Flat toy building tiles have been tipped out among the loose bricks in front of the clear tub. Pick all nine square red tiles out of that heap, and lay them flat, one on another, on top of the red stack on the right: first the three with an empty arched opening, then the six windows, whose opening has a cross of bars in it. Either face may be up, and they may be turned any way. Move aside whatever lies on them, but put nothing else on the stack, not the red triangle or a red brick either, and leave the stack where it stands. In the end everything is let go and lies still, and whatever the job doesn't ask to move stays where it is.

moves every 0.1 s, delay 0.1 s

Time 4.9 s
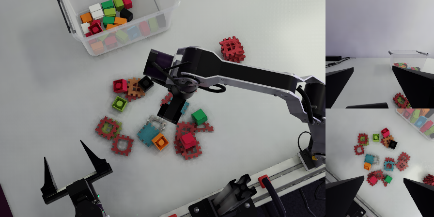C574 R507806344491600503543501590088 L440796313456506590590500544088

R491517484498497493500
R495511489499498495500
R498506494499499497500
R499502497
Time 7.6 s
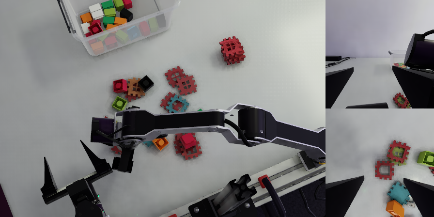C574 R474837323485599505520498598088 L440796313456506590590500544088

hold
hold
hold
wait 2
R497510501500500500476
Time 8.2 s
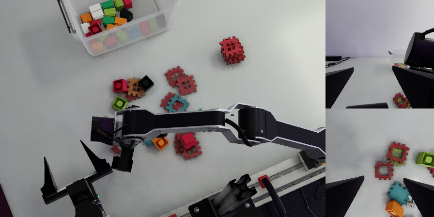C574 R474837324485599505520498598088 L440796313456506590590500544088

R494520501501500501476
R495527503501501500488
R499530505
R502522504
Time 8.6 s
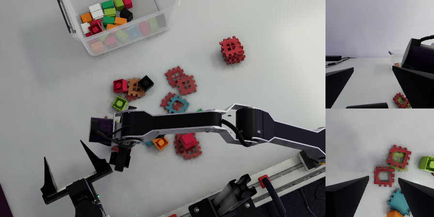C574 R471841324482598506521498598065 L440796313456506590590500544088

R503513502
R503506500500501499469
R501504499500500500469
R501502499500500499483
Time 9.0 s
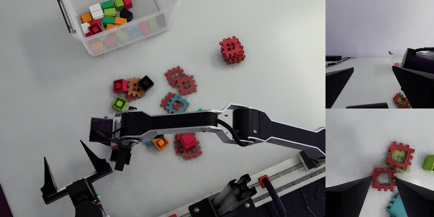C574 R471845326483598507521497598052 L440796313456506590590500544088

R501500499500500499483
R501490499500500499483
R501480499
R504471503
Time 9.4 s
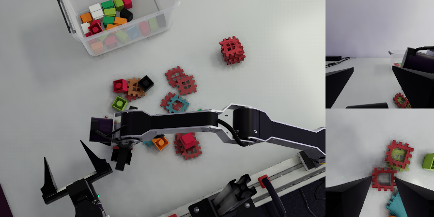C574 R472844325485599507521497598051 L440796313456506590590500544088

R507465507
R505474506
R501486503
R501497500
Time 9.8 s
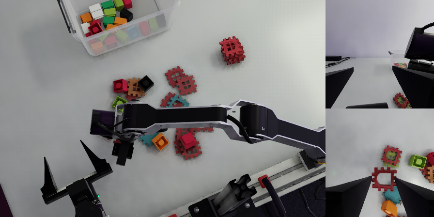C574 R473834327483598507522497598051 L440796313456506590590500544088

R502501500
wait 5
R512499510499504500490
R523498519498508499490
R520496518499508500490
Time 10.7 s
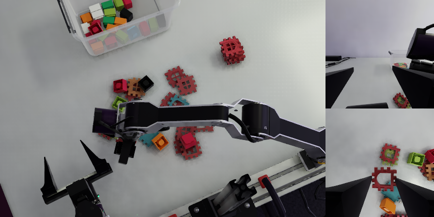C574 R478835330486599506525497597051 L440796313456506590590500544088

R519493520499510501490
R523493522499512501490
R527493524498513500490
R527493527498514501490
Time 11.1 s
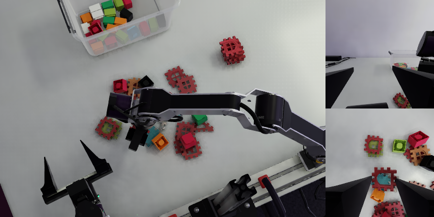C574 R486834337487599507537498593051 L440796313456506590590500544088

R527493527499514501490
R528493525499514501490
R528493525499514501490
R528493526499514501490
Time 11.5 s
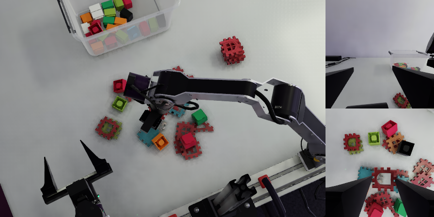C574 R497833346489599507554500584051 L440796313456506590590500544088

R527493526499514501490
R527494526499514501490
R528494526499514501490
R528494526499514501490
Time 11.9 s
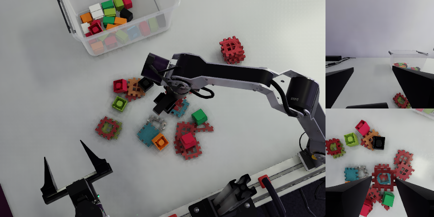C574 R508831356491599507568501573051 L440796313456506590590500544088

R528494527499514501490
R528494527500515501490
R527495526500515501490
R527495526500514501490
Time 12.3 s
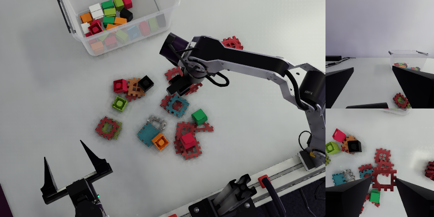C574 R520830366493599508582501557051 L440796313456506590590500544088

R528495527500514501490
R528495527500514501490
R529495526500515501490
R529495526500515500490
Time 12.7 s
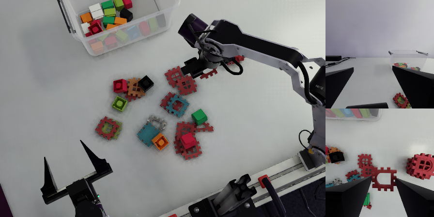C574 R531829376494599509591502542051 L440796313456506590590500544088

R529496526500514500490
R529498526500509500490
R530501526500505501490
R529502525500503501490
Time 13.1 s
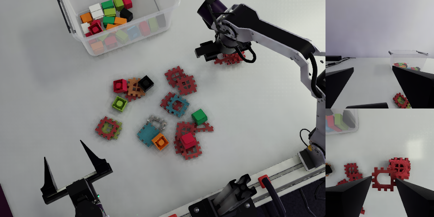C574 R541828384496600509595501531051 L440796313456506590590500544088

R520509518
R511516511
R505513504
R502508500
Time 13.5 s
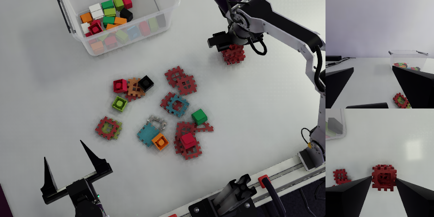C574 R548831390495599510596502529051 L440796313456506590590500544088

R500503500499500500514
R499502500500500500512
R499495501500500500509
R499488501
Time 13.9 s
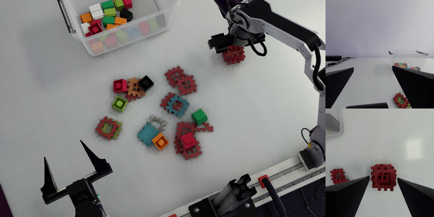C574 R548832390496600509596502529062 L440796313456506590590500544088

R494478497
R487470495
R488477497
R491488499502498502500
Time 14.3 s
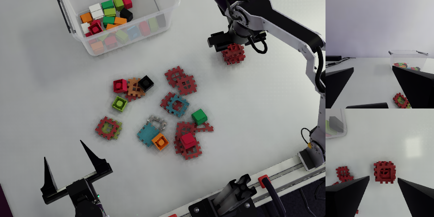C574 R547826388496600507596501528063 L440796313456506590590500544088

R497496499
R498498499
R498499499
R498499499
hold
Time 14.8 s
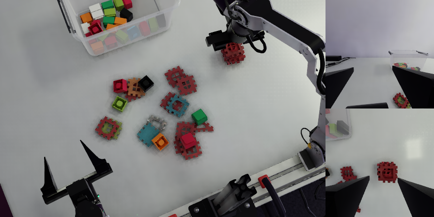C574 R546824388495600508596502529063 L440796313456506590590500544088

hold
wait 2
R495499500500499500500
R482499501501496500500
R463501500502491500500
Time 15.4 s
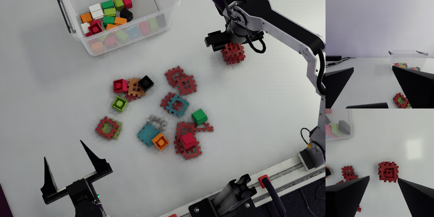C574 R543823388494599509595502531063 L440796313456506590590500544088

R444504495502486500500
R428508487503482500500
R415511476503479501500
R408515462503477501500
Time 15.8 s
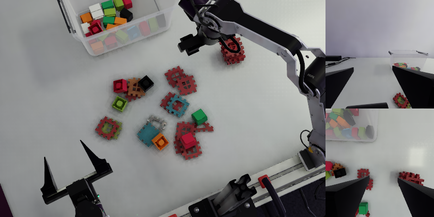C574 R518823385490599513587502550063 L440796313456506590590500544088

R406519449503476501500
R408522436503476501500
R416525427503476501500
R427526421503478501500
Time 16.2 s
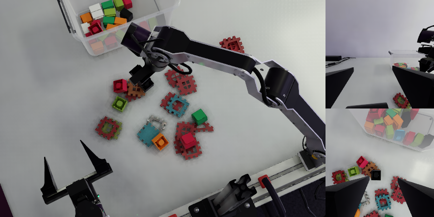C574 R484827365482597514568502573063 L440796313456506590590500544088

R442526422503480501500
R456525429502483501500
R470521444501487500500
R483515465501492499500
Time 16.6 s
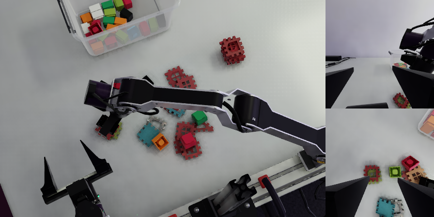C574 R466832341477596512551501586063 L440796313456506590590500544088

R493510486501497499500
R498506498
R500504501
R501503502
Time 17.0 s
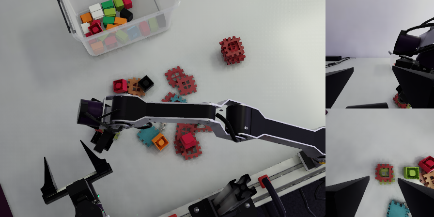C574 R463835335476596512547500588063 L440796313456506590590500544088

R501503502
R501503502
R500503502
R500502501
R501502501
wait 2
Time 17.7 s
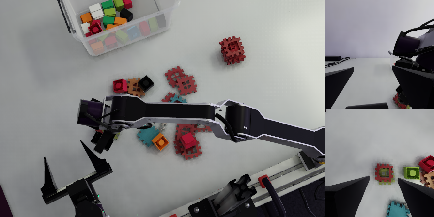C574 R463836335477597512547500588063 L440796313456506590590500544088

hold
R499510501
R498520501499501499500
R498524504
R498527507499502498500
R498517505
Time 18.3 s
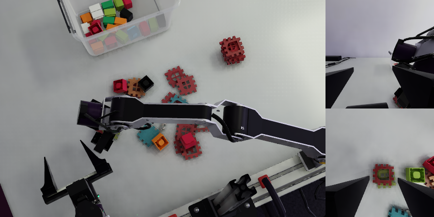C574 R462843337479597512548499588063 L440796313456506590590500544088

R498507502
R498503500500500500471
R499504500500500500471
R500502500500500500483
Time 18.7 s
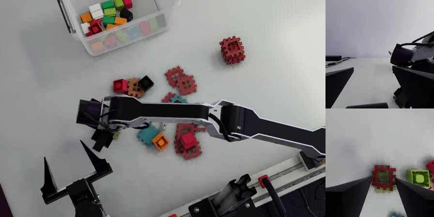C574 R461844337478597512549500587044 L440796313456506590590500544088

R501503498
R501492498
R500482499500500501500
R504475502
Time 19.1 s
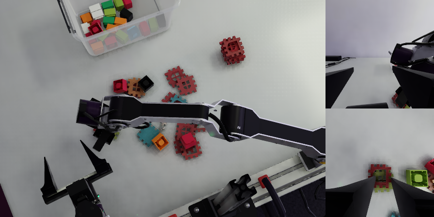C574 R462843337479597513549499587034 L440796313456506590590500544088

R508469505499500501500
R506476504
R502488503
R500496499
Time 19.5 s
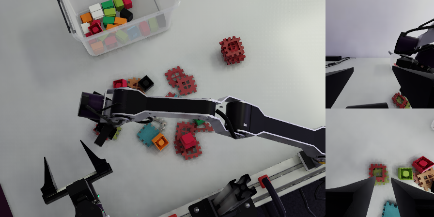C574 R464835339478597513549500587034 L440796313456506590590500544088

hold
hold
hold
hold
hold
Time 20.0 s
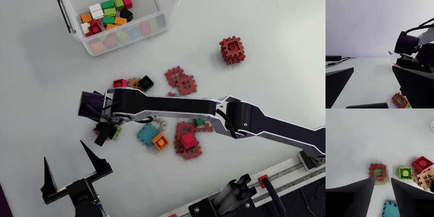C574 R464835339478597512549500587034 L440796313456506590590500544088

hold
R500500499500498500500
R499501499500494499500
R498501499500489500500
R496502499500484500500
R495503500500481501500
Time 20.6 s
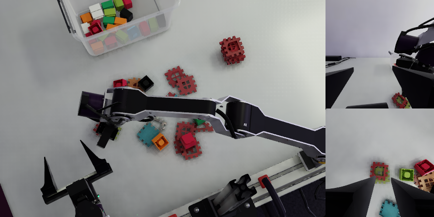C574 R463835337477597509534500594034 L440796313456506590590500544088

R495504500499479501500
R495504501500478501500
R496505501500479501500
R495504501500480502500
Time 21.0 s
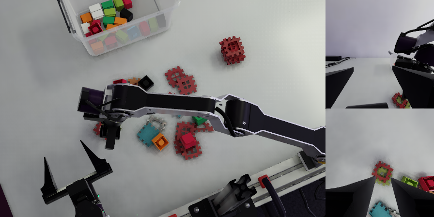C574 R462835336475597501506500600034 L440796313456506590590500544088

R495503501500483502500
R496502502500488502500
R497502502500493502500
R499502502
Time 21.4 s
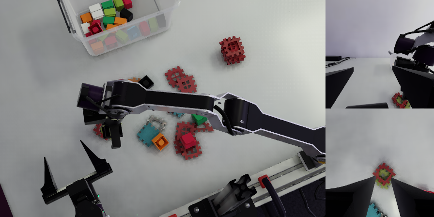C574 R460836336473596496483500599034 L440796313456506590590500544088

R499501502
hold
R499499502
R499499502
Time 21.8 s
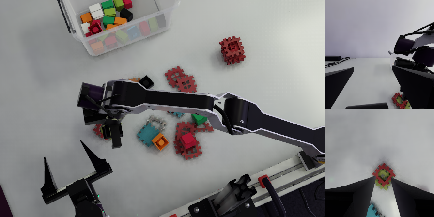C574 R460837336473596495482500598034 L440796313456506590590500544088

hold
hold
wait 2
R500501497500507499530
R500503494500514498530
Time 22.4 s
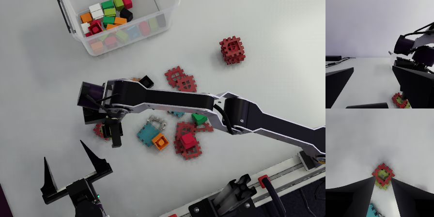C574 R460837337473596496484500599040 L440796313456506590590500544088

R500505493500517498517
R501505492500517498500
R501506493501517498500
R501507494501517497500
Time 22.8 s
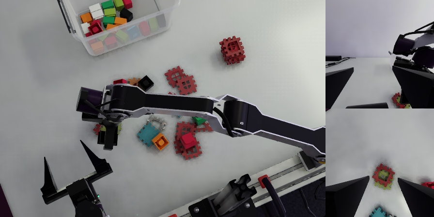C574 R460837336474596502510501599063 L440796313456506590590500544088

R501508494500517498500
R501509494500517498500
R501507496501517499500
R501508496501517499500
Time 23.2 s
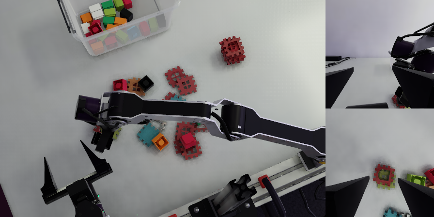C574 R461839336477597509539501592063 L440796313456506590590500544088

R500514498501511499500
R499519502501504499500
R499516502
R501510501
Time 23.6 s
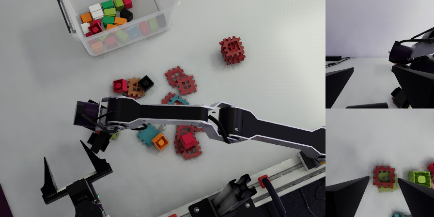C574 R460842336478597511548501588063 L440796313456506590590500544088

R501505500
hold
R500502499500501499470
R501502499500501499470
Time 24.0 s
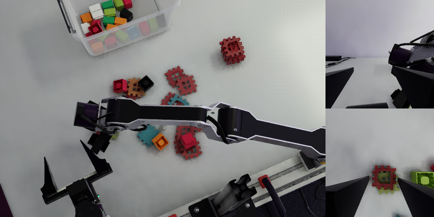C574 R460844336478597512549501587051 L440796313456506590590500544088

R501502499500500499483
R501500500500500499489
R501491500501500501489
R501482500501500502489
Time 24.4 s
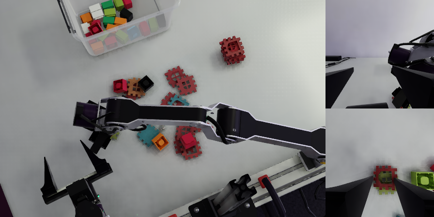C574 R460844336478597512549500587046 L440796313456506590590500544088

R505473503500500501490
R508466506499500500490
R506475505
R501487504
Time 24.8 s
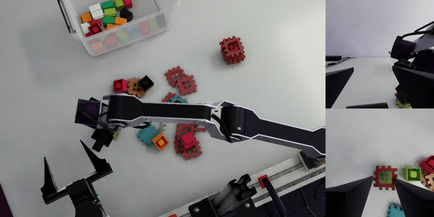C574 R463837336479597512549499587046 L440796313456506590590500544088

R500494501
R500497500
R500497500
R500497500
R500498500
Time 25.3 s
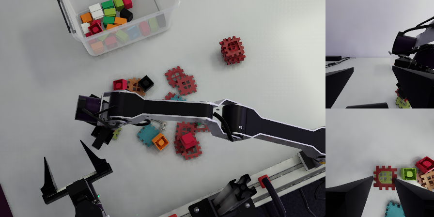C574 R462835337479597512549500587046 L440796313456506590590500544088

R500498500
hold
hold
hold
hold
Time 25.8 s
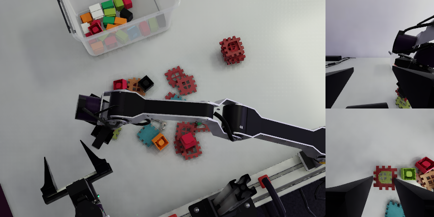C574 R462834337478597512549500587046 L440796313456506590590500544088

hold
R512499508500503499490
R525497516500506499490
R522495515500505500490
R523491516501507500490
R527492518501509501490
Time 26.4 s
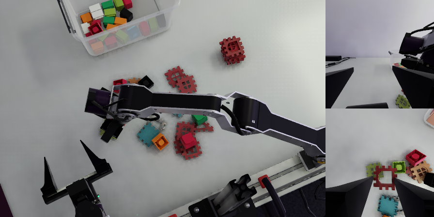C574 R470835341480597513554500584046 L440796313456506590590500544088

R533493520500510500490
R523494516500507500490
R522493516501507500490
R526494518501509501490
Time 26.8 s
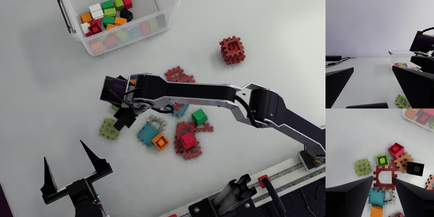C574 R480833348482597515563500578046 L440796313456506590590500544088

R533494520501510500490
R523494516501507500490
R522494516501507501490
R526495518501509501490
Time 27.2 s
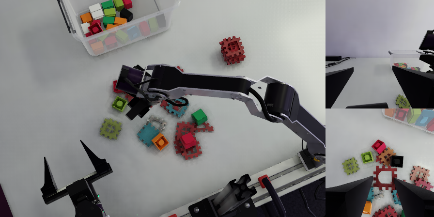C574 R490831354483597517570500571046 L440796313456506590590500544088

R534495521500510500490
R522495516501507500490
R522494516501508501490
R526495518501509501490
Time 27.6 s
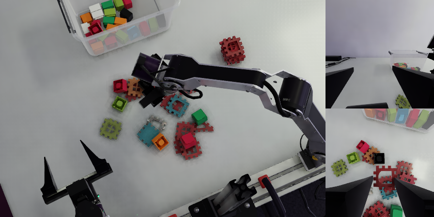C574 R499830359485597518577500564046 L440796313456506590590500544088

R534495521501510500490
R522495516501508501490
R522495515501508501490
R527495518501509501490
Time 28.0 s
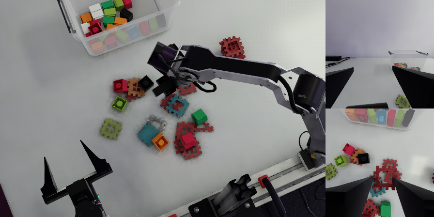C574 R509829365487597520583500555046 L440796313456506590590500544088

R534495522501511500490
R522495516501508501490
R522495516501507501490
R527496518502509501490
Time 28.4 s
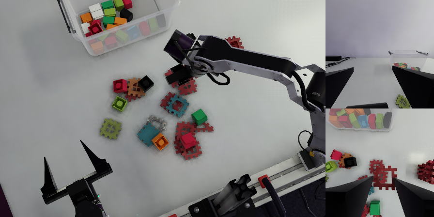C574 R518828371488597522589500546046 L440796313456506590590500544088

R534495522502511501490
R522496515501507501490
R522496515501507501490
R527496518501508501490
